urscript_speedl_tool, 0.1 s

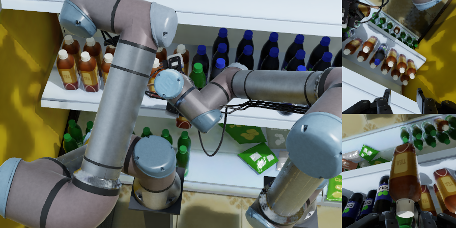R 59 1084 857, 22 79 58, -93 0 35, 31. L -190 755 846, -22 88 43, -89 0 -47, 45. Camera 1792, 0 82 57, 100 0 0

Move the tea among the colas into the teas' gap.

speedl(in_tool([-0.005, -0.004, 0.002, 0.00, 0.00, 0.00]), a=5) # right
rq_move(254) # right
speedl(in_tool([0.000, 0.000, 0.000, 0.00, 0.00, 0.00]), a=5) # left
rq_move(122) # left
